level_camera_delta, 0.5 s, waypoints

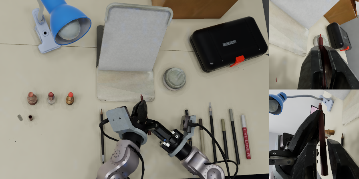R 226 788 162, -78 1 63, 14 98 16, 16. L 204 781 207, 31 31 90, 62 -78 6, 8. Camera 874, 22 93 29, 97 -23 0

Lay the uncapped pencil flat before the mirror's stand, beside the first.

R530498502501502490500 L500500500500499499492
